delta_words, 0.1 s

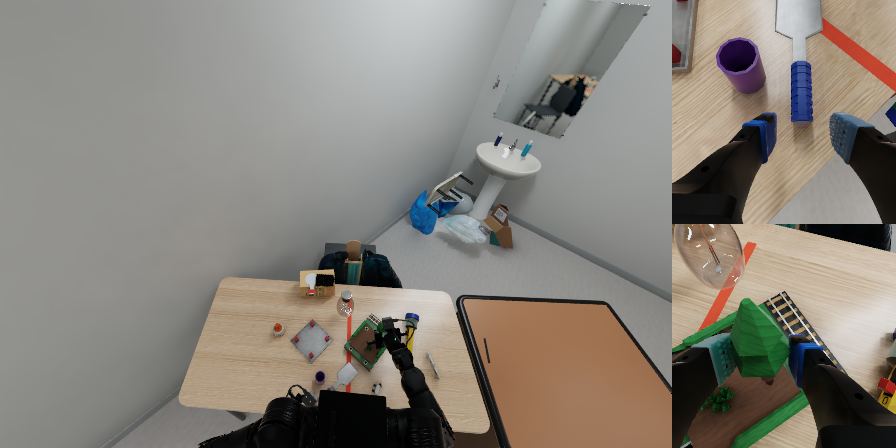R 207 1070 438, -21 63 75, 97 2 26, 37. L -50 1138 193, 53 69 50, 67 2 -74, 41. Camera 1195, 2 72 70, 100 -2 0

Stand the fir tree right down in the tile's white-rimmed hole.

R left 16 away 10 tipaway 4 ccw 1 tipleft 1 close 37 L right 0 open 1
